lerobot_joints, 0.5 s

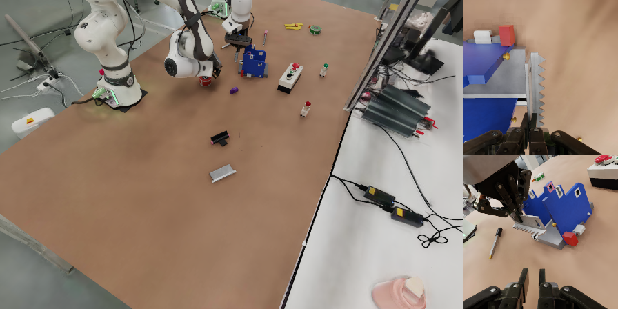R joints 16 9 13 -158 120 125 -137, 312 -175 97, 14 89 -43, 83 -35 -45, 17. L joints -90 49 40 -82 -24 100 24, 337 -6 109, -14 30 -95, -93 -37 2, 4. Camera 859 -1163 863, -24 55 -80, 88 47 6
{"right_j1.pos": 15.6, "right_j2.pos": 8.7, "right_j3.pos": 12.8, "right_j4.pos": -157.5, "right_j5.pos": 120.4, "right_j6.pos": 124.7, "right_j7.pos": -136.8, "right_grip.pos": 19, "left_j1.pos": -89.6, "left_j2.pos": 48.8, "left_j3.pos": 40.0, "left_j4.pos": -81.8, "left_j5.pos": -24.2, "left_j6.pos": 99.6, "left_j7.pos": 23.5, "left_grip.pos": 4}

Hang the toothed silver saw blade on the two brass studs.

{"right_j1.pos": 15.2, "right_j2.pos": 9.1, "right_j3.pos": 13.2, "right_j4.pos": -157.5, "right_j5.pos": 121.5, "right_j6.pos": 124.4, "right_j7.pos": -137.9, "right_grip.pos": 19, "left_j1.pos": -88.2, "left_j2.pos": 52.0, "left_j3.pos": 39.4, "left_j4.pos": -79.8, "left_j5.pos": -24.0, "left_j6.pos": 100.6, "left_j7.pos": 23.8, "left_grip.pos": 0}
